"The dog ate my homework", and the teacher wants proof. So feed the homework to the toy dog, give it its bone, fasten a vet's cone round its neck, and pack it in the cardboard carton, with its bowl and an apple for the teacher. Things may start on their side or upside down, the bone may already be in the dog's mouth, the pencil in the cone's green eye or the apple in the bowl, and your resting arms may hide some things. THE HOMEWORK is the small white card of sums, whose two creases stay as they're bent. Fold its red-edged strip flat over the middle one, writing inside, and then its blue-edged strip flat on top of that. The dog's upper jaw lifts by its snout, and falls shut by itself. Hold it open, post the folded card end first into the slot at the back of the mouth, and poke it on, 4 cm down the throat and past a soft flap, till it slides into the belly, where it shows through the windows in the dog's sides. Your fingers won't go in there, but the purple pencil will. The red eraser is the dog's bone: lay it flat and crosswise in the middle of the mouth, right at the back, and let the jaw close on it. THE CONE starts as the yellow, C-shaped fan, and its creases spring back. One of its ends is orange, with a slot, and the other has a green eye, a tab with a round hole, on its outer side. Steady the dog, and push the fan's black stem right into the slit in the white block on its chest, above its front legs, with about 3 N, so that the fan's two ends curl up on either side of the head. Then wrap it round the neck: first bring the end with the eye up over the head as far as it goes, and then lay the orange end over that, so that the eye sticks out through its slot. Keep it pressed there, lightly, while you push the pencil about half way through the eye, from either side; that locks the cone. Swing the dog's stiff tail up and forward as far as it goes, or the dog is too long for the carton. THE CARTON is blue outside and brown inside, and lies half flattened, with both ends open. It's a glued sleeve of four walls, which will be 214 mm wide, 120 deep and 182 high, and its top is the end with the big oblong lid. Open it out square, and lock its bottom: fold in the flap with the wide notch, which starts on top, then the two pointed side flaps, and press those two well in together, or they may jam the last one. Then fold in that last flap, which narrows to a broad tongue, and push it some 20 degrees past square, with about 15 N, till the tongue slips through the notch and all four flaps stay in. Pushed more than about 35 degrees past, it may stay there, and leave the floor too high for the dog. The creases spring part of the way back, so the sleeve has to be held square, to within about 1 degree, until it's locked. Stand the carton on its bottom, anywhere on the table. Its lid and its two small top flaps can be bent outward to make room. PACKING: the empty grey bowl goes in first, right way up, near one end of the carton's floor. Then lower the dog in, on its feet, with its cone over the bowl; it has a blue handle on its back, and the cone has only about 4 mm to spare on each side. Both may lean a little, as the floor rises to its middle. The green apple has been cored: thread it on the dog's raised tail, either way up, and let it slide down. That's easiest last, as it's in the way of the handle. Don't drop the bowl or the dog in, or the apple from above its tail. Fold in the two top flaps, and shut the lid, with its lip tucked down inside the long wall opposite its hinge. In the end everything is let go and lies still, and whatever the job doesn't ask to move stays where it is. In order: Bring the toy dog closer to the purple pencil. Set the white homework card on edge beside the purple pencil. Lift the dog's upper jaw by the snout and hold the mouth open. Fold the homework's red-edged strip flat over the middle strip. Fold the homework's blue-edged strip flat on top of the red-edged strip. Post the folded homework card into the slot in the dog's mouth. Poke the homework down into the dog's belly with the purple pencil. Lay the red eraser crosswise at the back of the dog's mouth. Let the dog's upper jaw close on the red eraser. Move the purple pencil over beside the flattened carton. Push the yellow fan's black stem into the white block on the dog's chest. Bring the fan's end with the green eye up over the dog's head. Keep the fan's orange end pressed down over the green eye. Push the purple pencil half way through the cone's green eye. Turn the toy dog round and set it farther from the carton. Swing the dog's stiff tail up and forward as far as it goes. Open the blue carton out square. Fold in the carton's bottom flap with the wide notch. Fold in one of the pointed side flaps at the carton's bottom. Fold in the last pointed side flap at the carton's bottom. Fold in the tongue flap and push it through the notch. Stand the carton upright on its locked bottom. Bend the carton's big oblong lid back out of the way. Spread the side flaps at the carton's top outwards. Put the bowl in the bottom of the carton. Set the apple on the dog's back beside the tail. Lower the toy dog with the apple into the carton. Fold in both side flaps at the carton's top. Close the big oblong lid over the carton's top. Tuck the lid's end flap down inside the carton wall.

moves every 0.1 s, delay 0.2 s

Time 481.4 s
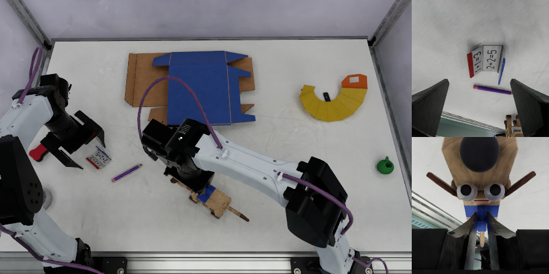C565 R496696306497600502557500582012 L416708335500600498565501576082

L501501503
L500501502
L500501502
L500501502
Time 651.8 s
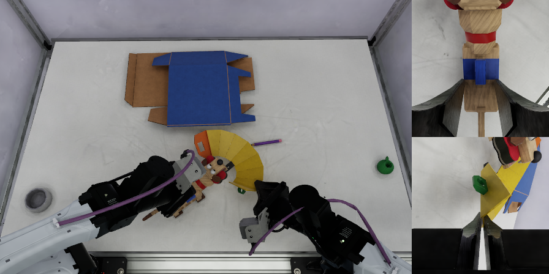C565 R528695307430551550478418553002 L484695304555573540556503417040

R483493497499502513499 L508495502504501492500
R484495496498501512499 L507495501503501493500
R485496495498500511499 L506495500503501494500
R488495496499500509499 L506495500502501494500
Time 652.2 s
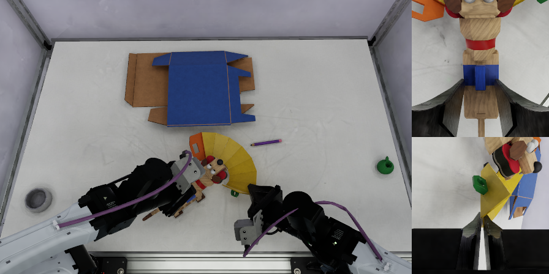C565 R525696305427547550485419556002 L485695304558570542556503417040

R487495495500500509499 L506495500502501494500
R487496495499500509499 L506495500502501494500
R487497494499500509499 L506495500502501494500
R489497496499500508499 L506495500502501494500
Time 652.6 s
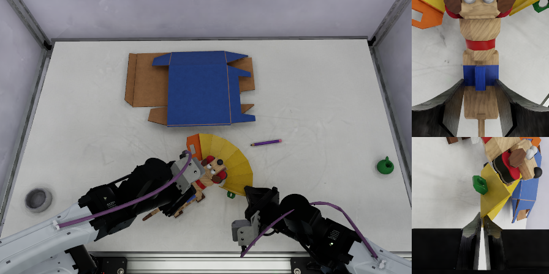C565 R522697304426545549489419558002 L485695305558569542556503417040

R491495497500500507498 L506495500502501495500
R493494498500499506499 L505495500502500496500
R494493498501499506499 L505496501501500497500
R494494498501499505499 L504496501501500497500
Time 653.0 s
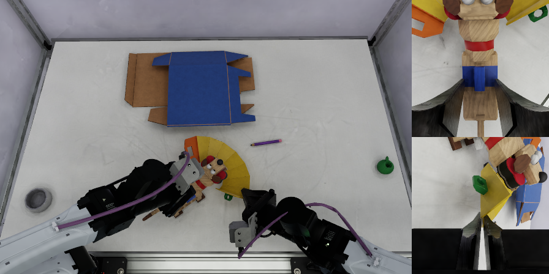C565 R521698303425545549491420560002 L485695304560568542555503417040

R494494498501499505499 L504496501501500497500
R494494498501499505499 L504496501501500497500
R494494498501499505498 L503496501
R494494498501499505498 L503496501
